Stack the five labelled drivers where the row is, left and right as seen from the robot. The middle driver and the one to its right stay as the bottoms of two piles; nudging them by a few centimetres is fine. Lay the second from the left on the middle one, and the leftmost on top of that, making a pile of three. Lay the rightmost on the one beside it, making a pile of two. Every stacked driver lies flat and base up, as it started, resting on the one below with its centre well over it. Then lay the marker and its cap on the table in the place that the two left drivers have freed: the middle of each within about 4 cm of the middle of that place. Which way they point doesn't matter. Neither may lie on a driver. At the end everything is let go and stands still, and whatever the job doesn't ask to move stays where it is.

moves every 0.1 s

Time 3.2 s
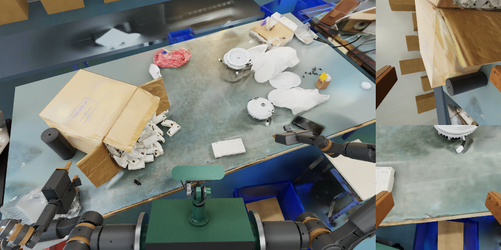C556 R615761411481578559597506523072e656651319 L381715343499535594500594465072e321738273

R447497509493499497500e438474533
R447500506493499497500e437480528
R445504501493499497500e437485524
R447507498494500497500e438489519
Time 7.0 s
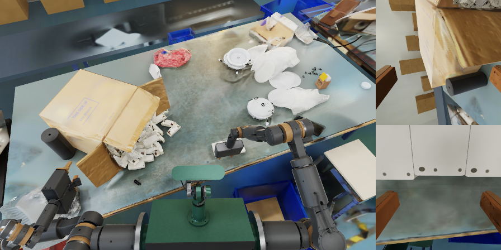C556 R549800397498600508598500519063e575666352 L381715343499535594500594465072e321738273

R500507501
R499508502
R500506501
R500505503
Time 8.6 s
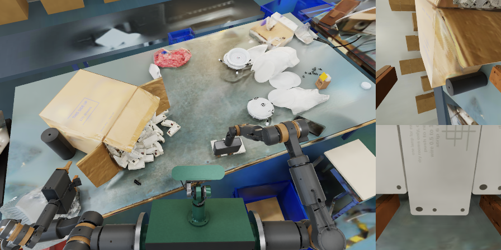C556 R547804402498600508598500519063e575672355 L381715343499535594500594465072e321738273

R499500504
R499500503
R500500503
R500500503
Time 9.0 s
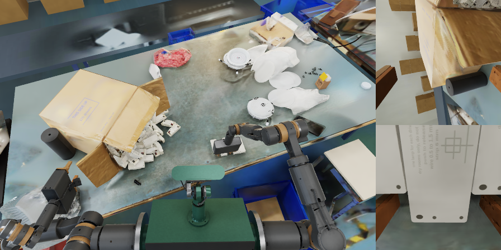C556 R547804404498600508598500519063e575673356 L381715343499535594500594465072e321738273

R499500503
R499500502
R500500501501500500466
R500500501500500500466
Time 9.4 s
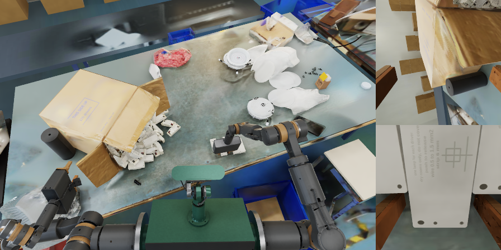C556 R547804405498600508598500519048e575673356 L381715343499535594500594465072e321738273

R500500500500500499476
R500500500500500500487
R500500500500500500493
R501500500500500500493
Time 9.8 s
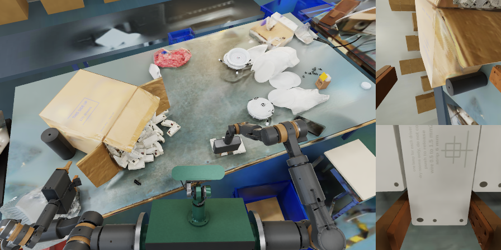C556 R547804405498600508598500519036e574673356 L381715343499535594500594465072e321738273

R500500500500500500493
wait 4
R499494500
R499487499
R500482500
R501479501
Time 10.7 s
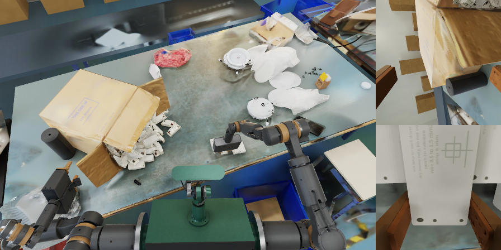C556 R547799405499600508598500519036e575670354 L381715343499535594500594465072e321738273

R515475516
R528472531
R520486522
R506502507
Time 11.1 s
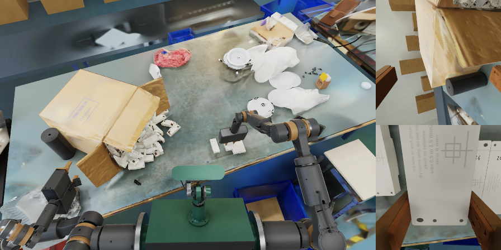C556 R555791413499600509598500519036e581667354 L381715343499535594500594465072e321738273

R501506502
R502506502
R502505501
R501504501
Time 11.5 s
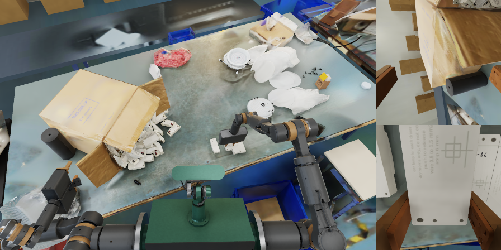C556 R555793413499600508598500519036e581669356 L381715343499535594500594465072e321738273

R500504500
R500504500
R501504500
R501504500
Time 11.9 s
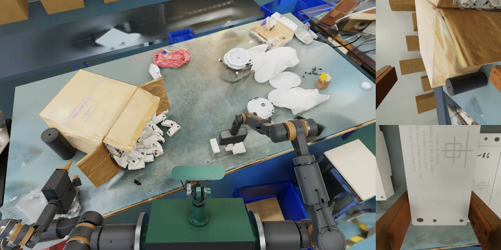C556 R555795413499600508598500519036e581670356 L381715343499535594500594465072e321738273

R500503501
R500503501
R500503500
R500503500
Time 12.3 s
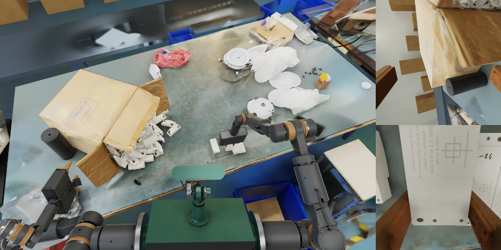C556 R555796413499600508598500519036e581671357 L381715343499535594500594465072e321738273

R500503500
R500503500
R500504500
R500504500
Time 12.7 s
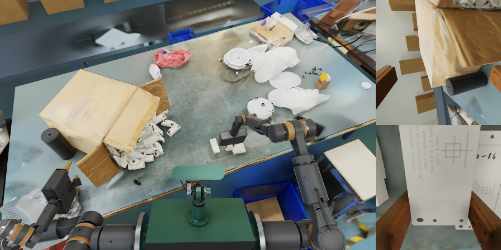C556 R555798413499600508598500519036e581672357 L381715343499535594500594465072e321738273

R500503500
hold
hold
hold
hold
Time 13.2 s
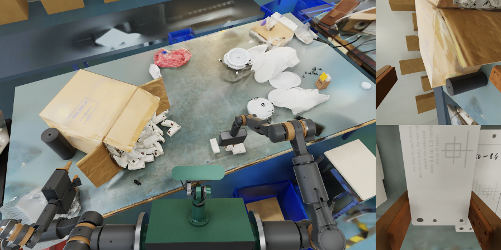C556 R555798413499600508598500519036e581672358 L381715343499535594500594465072e321738273

R500500500500500500514
R500500500500500500514
R500500500500500500507
hold
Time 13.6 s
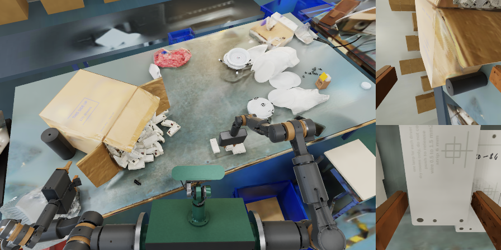C556 R555798413499600508598500519049e581672357 L381715343499535594500594465072e321738273

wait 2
R500488500
R500477500
R485475500500498500508
R470478499500496500508
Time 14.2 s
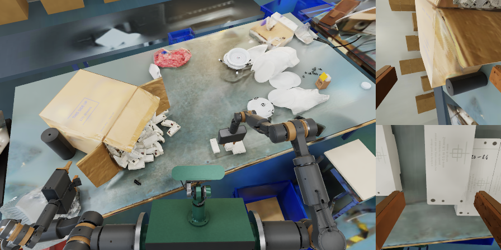C556 R551790413499600507598500521055e579668355 L381715343499535594500594465072e321738273

R465479499
R465479499
R480488500
R495498500
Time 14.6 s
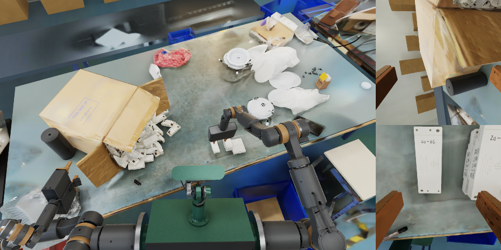C556 R540783413498600508597500523057e572668352 L381715343499535594500594465072e321738273

hold
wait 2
R496515500e495510504
R487544500e484529510
R484549497e482533510
